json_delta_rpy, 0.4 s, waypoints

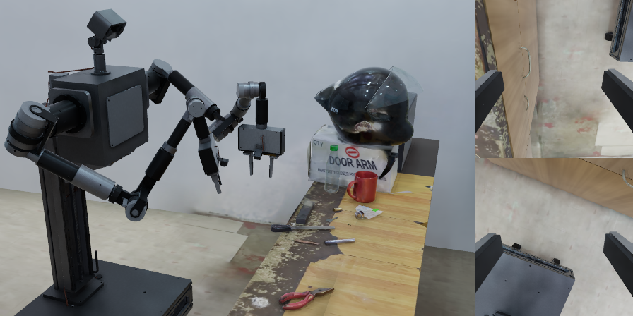R 520 -38 131, 24 10 -97, 37 -93 -1, 61. L 630 75 151, 0 0 -100, -100 -1 0, 61. Base. Camera 1190 -1622 857, -33 88 -34, 93 36 0

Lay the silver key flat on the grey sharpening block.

{"right": {"position": {"x": -0.2, "y": 0.2, "z": -0.1}, "rotation": {"roll": 0.1, "pitch": 0.1, "yaw": 0.1}, "grip": 0.73}, "left": {"position": {"x": 0.2, "y": 0.1, "z": 0.1}, "rotation": {"roll": 0.1, "pitch": -0.1, "yaw": 0.0}, "grip": 0.73}, "base": {"forward": 19.3, "left": 0.0, "turn_left": 0.0}}
